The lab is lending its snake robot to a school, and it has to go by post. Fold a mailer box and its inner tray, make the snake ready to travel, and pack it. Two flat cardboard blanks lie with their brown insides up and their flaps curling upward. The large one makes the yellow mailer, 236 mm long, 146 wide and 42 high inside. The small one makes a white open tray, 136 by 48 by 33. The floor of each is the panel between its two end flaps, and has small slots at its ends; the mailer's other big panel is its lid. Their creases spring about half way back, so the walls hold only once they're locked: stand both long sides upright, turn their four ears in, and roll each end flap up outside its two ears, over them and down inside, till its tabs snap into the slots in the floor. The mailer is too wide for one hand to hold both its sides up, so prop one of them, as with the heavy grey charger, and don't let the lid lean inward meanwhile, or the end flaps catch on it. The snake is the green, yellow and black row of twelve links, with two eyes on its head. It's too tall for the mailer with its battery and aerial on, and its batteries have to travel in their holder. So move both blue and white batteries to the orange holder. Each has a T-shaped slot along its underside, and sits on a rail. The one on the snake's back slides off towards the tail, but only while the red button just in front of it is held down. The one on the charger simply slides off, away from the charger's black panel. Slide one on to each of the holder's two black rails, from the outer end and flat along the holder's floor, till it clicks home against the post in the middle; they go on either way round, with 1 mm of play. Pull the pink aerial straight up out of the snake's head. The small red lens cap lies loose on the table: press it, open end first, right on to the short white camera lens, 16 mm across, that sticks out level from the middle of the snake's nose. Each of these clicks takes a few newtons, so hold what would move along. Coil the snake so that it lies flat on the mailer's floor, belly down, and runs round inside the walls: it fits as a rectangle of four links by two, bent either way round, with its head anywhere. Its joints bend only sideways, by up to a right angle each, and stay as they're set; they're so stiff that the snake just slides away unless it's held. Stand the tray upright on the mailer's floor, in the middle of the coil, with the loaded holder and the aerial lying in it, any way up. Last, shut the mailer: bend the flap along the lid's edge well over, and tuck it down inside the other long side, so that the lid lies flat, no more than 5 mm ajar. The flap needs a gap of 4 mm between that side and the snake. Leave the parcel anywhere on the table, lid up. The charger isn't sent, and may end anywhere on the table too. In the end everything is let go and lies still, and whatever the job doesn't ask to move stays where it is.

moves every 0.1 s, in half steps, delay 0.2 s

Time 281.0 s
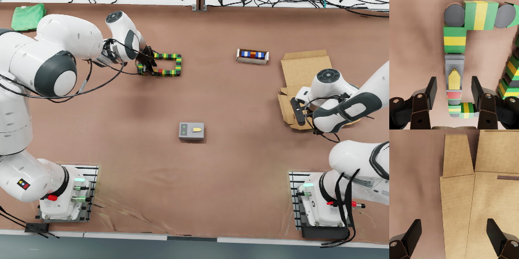C570 R633772354524596487489516598087e632606309 L450767426526597501504498600050e402630340

R496506504 L496484496
R498504504 L494486496
R498502502 L494488496
L494488496
L494488496
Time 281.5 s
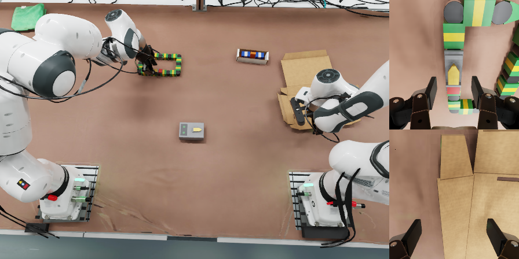C570 R633773354523596487489516598087e634607311 L451766427526596500504498600050e401629339

R498502498 L494490496
R496502494 L496494496
R496500494 L496500498
R496500494
R498498496
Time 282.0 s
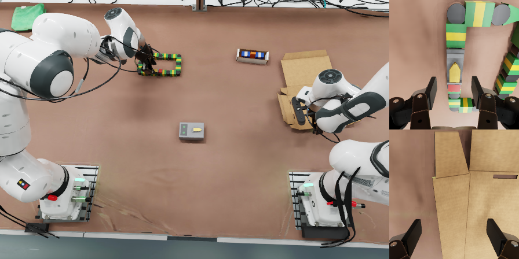C570 R633773355521597488490515598087e635607311 L450764426525597500503499600050e401628339

hold
hold
R504498502
R504498502
R504498502
R502498502
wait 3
R502498502500498498460
R502498502500498498460
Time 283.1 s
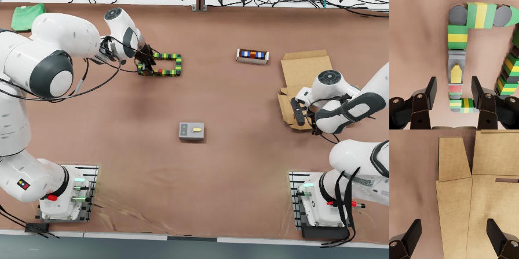C570 R632773354521597488490515598087e635607311 L450764426525597500503499600050e401628339

R502498502500500498460
R502498500500500498460
R502498500500500498460
R502498500500500498460
R502498500500500498465
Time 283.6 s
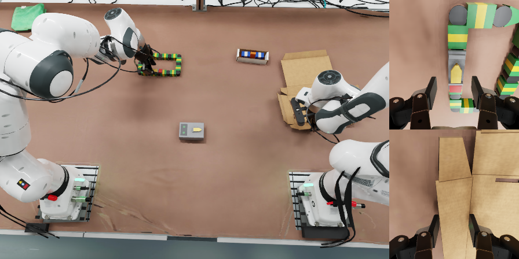C570 R632773354522597488490515598039e635607311 L450764426525597500503499600050e401628339

R500504496498500500469
R496506492498500502473
R496508490496500502474
R496508490496500502474
R496508490496500502474
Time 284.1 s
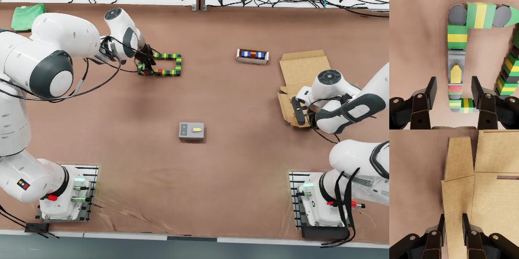C570 R633772355523597490490513599026e633606309 L450764426525597500503499600050e401628339

R496508490
R496508490
R496508490
R496508490
R494504492
R494502494
R494490504
R492478512
R492474518496500502476
R494472522496498502480
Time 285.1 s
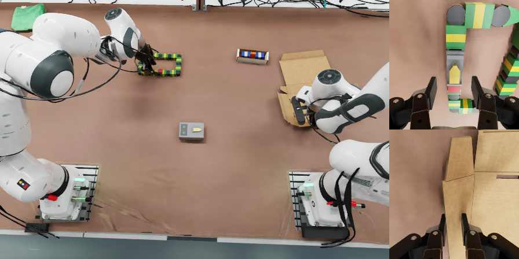C570 R633771356523597489491513599020e632606308 L450764426525597500503499600050e401628339

R494480518496496502485
R496488514494496502488
R496494508494498502490
R496496504494498502490
R496496502494498502490
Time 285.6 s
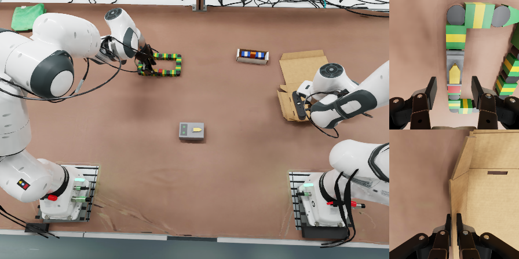C570 R633767360523597490491512599010e628605305 L450764426525597500503499600050e401628339

R496498500494498502490
R496498500494498502490
R496498500494496502490
R494498500
R494500500
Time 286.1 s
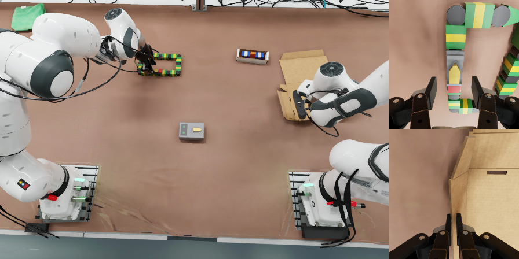C570 R633767360522597489491513599009e628605305 L450764426525597500503499600050e401628339

R494500498
R494502498
R496502498
hold
hold
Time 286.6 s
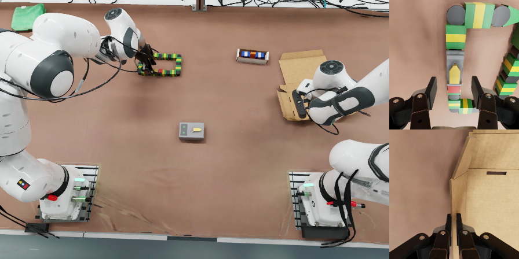C570 R632767360522597488489515598009e628605305 L450764426525597500503499600050e401628339

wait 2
R500500502
R500496504
R498494508
R500492510
R500492510
R502494508
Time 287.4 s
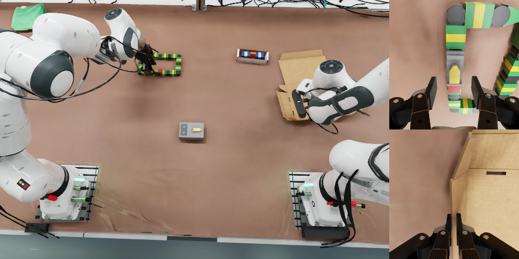C570 R632766360522597487489515598009e628605305 L450764426525597500503499600050e401628339

R502494508
R502494506
R502496506
R504496506
R504496504
R504496502
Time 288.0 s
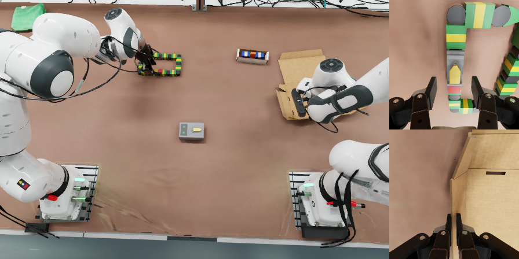C570 R631766361521597488489515598008e628605305 L450764426525597500503499600050e401628339

R504498500
R504498500
R504498500
hold
hold
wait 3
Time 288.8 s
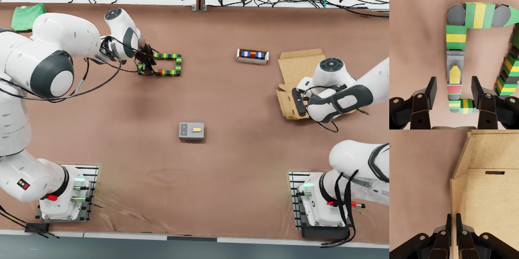C570 R632766362522597488489515598008e628605304 L450764426525597500503499600050e401628339

hold
R500504498500502498538
R500508498500502498538
R502518492504500500537
R502524492508498500525
R500526490508500504511
R496532490512502508500
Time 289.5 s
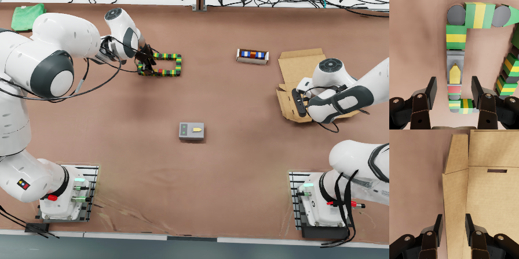C570 R633766361524596489488515598040e628605304 L450764426525597500503499600050e401628339

R492536494514504510500
R488536494514506510500
R484538494512506512500
R480538496512506514500
R480538496510506516500
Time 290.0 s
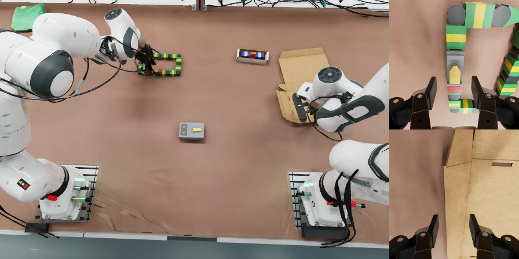C570 R635768361527596497486507599046e630605305 L450764426525597500503499600050e401628339

R478536494506506516500
R478530496504506514500
R476524498502504514500
R476520502500504512500
R478518502500504512500
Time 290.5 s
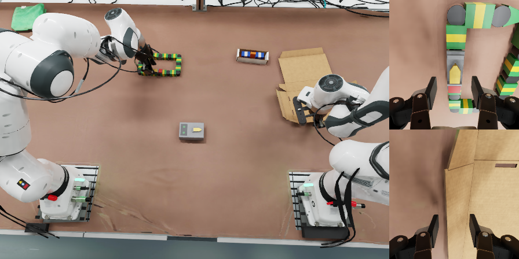C570 R635771360526597502487501599046e634606309 L450764426525597500503499600050e401628339

R478518502500504512500
R482518500500504510500
R488516498500502508500
R494510500
R498504500
